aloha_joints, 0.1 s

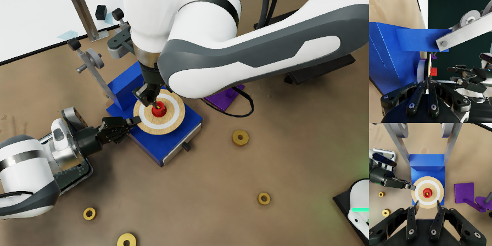R joints 19 20 27 -104 -12 124 29, 475 -86 224, 5 1 -100, 36 -93 1, 56. L joints 7 54 -42 -111 -100 128 76, 483 -4 133, 2 -100 0, 1 0 100, 5. Camera 136 4 788, 39 -18 -90, -42 -91 0
[0.119, 0.945, -0.724, -1.935, -1.745, 2.233, 1.332, 0.05, 0.324, 0.353, 0.477, -1.816, -0.215, 2.172, 0.507, 0.62]

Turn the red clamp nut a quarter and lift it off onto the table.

[0.118, 0.945, -0.724, -1.932, -1.743, 2.234, 1.330, 0.00, 0.322, 0.359, 0.482, -1.815, -0.195, 2.159, 0.499, 0.62]
